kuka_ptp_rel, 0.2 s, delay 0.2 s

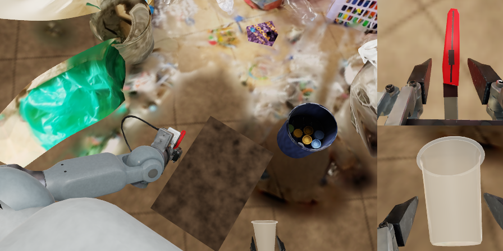R joints -99 58 15 84 10 11 -15, 235 -215 32, 63 44 -64, 57 -82 0, 77. L joints 72 -57 9 -95 -61 25 -44, 330 197 24, 44 4 -90, 8 -100 0, 43. Camera 122 0 1187, 24 16 -96, 54 -84 0

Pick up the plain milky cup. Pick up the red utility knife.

R: PTP_REL {A1 0.11, A2 0.10, A3 0.01, A4 0.00, A5 0.03, A6 -0.01, A7 0.00}
R: GRIP(77.0)
L: PTP_REL {A1 -0.63, A2 0.40, A3 1.04, A4 0.38, A5 -0.56, A6 -0.72, A7 -0.18}
L: GRIP(42.4)
